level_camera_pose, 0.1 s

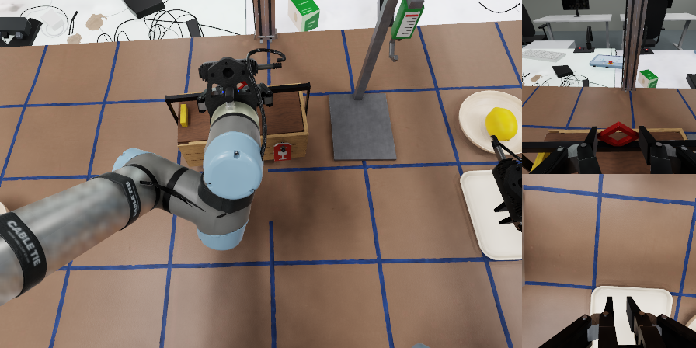R 424 618 190, 0 100 0, -9 0 100, 19. L -75 542 447, -6 51 86, 100 1 7, 51. Camera 798, -4 91 42, 100 5 0
R606655298500600500491500600019 L481635362494551586600501507051

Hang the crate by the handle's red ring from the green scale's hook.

R606655298500600500490500600018 L488634361494551586600500507012
